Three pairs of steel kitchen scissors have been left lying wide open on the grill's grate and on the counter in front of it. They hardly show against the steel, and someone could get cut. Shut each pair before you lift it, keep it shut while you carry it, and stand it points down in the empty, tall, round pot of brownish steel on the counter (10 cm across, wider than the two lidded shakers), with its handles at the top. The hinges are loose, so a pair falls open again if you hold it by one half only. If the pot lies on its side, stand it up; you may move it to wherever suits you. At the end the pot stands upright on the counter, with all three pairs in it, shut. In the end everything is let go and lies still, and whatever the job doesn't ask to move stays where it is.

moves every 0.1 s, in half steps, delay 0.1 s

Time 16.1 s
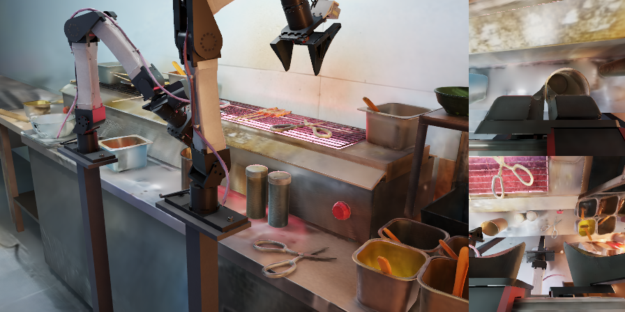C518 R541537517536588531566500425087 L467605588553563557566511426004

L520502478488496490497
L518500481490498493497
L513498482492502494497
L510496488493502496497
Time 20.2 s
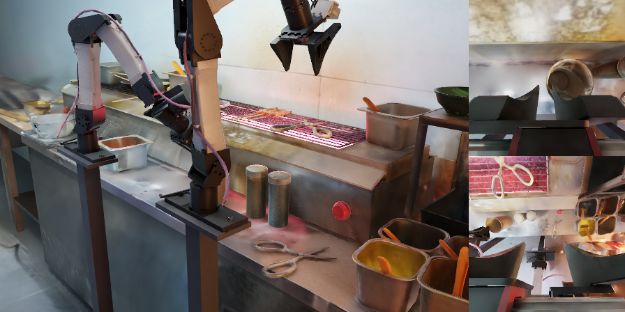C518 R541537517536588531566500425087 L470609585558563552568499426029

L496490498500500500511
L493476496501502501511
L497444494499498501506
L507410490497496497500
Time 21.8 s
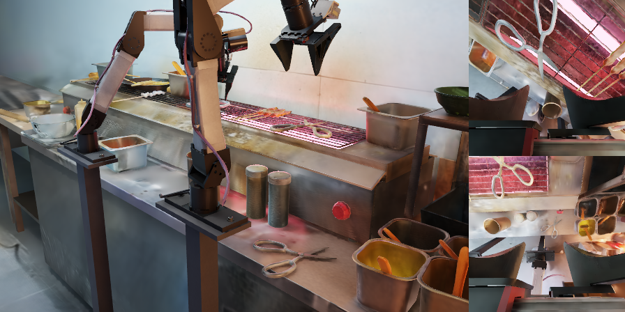C518 R541537517536588531566500425087 L483574636497587549599509489080

L481512623481450482506
L477522613484452480500
L478526584486462483500
L484526565489470483500
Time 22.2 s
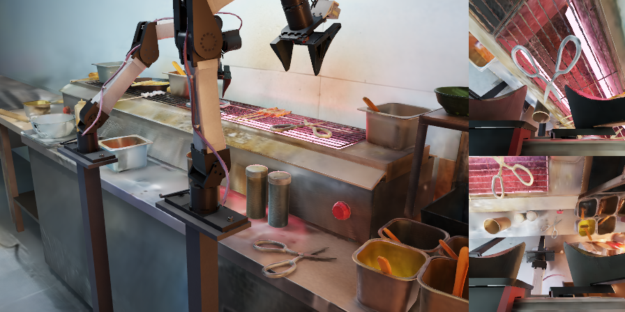C518 R541537517536588531566500425087 L477579655489592538599505515086

L496518537493482487500
L505514517497490489500
L507512502499496496500
L507506496
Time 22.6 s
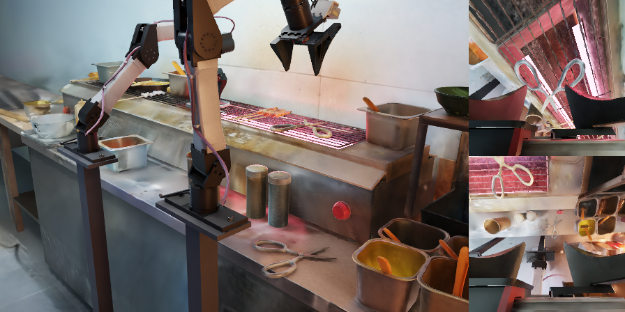C518 R541537517536588531566500425087 L474584662490594533597502526086

L507494499
L507494499
L507494499
L507494499
L507494499
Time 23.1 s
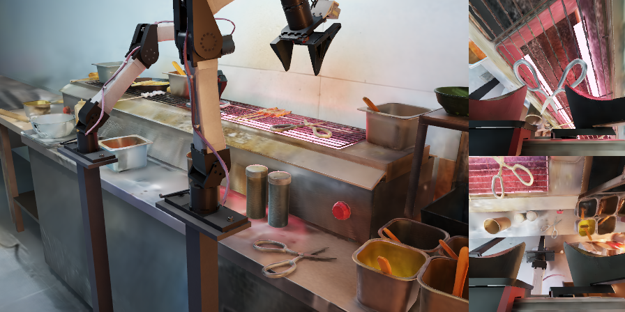C518 R541537517536588531566500425087 L474584662490594533596501526086

L507494499
L506494500
L504494502
L504494502
L501496501
hold
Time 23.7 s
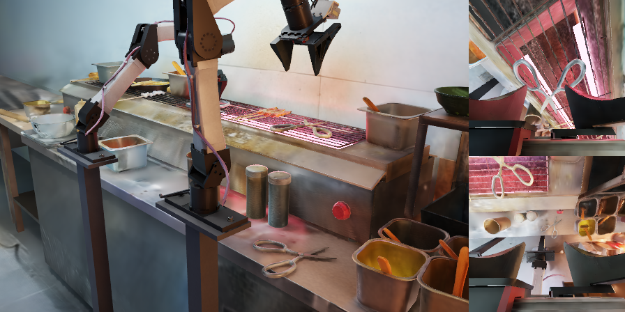C518 R541537517536588531566500425087 L475583663490594533596500527086

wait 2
L504508499501502499500
L511518497501504499500
L506524494
L503522492
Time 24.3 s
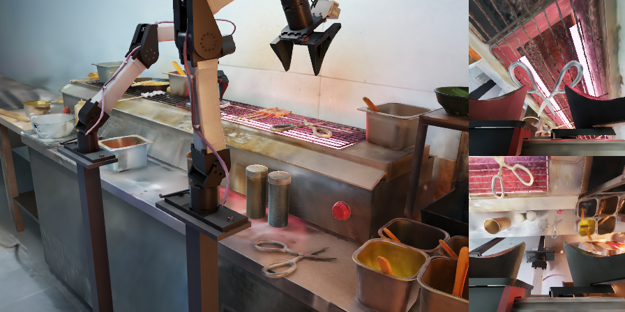C518 R541537517536588531566500425087 L476585664492594534596499527086

L502520490
L500518492
L499512490
L497506489
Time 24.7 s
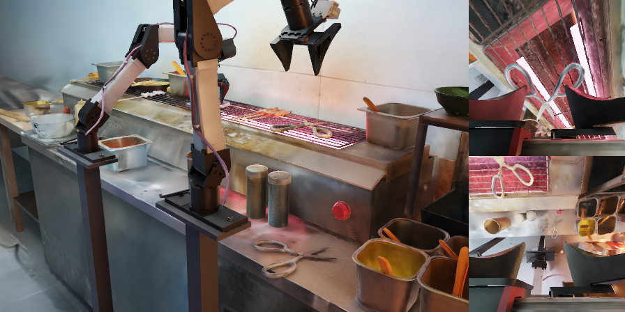C518 R541537517536588531566500425087 L477588664492594534596499527086

L497502489
L499502490
L499500490
L499500490
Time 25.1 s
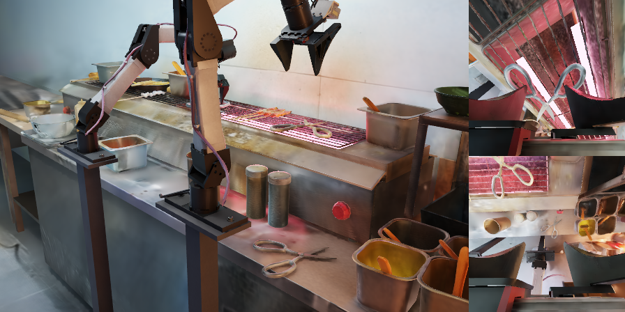C518 R541537517536588531566500425087 L476589664491594534596499527086

L500496492
L500496492
L500496492
L500496492
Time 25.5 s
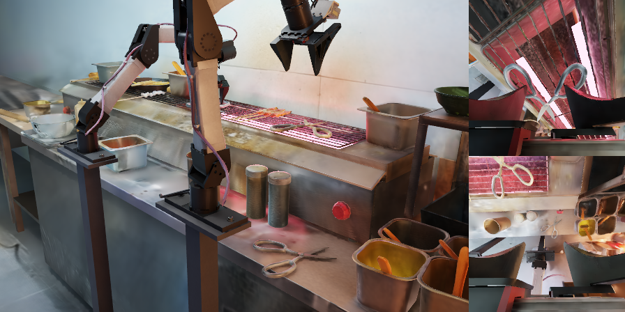C518 R541537517536588531566500425087 L476589663491594534597500526086

L499496496
L500496500
L499496501
L500496503
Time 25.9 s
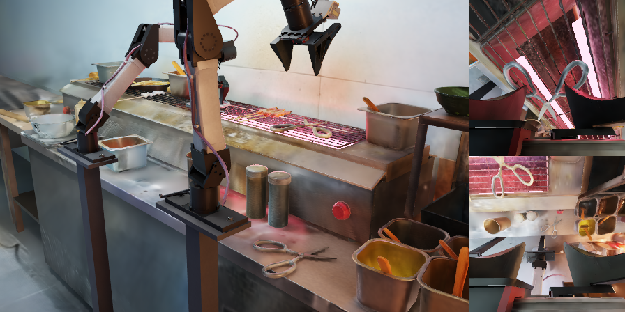C518 R541537517536588531566500425087 L476589662491594534597500524086

L500496503
L500496503
L500496503
L500496503
L500496503
L500496503
L498492504
L498488507
L500488508500500497482
L504488510502500496482
L504492510503500497471
L504494510503500497480
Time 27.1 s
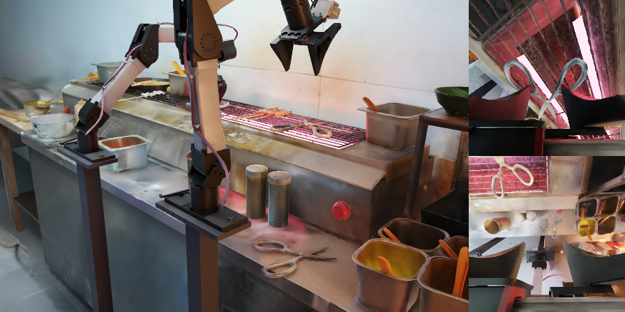C518 R541537517536588531566500425087 L476588662491594533597501524060

L504494510500500494470
L503494511496500493480
L503498511496500493488
L501504510
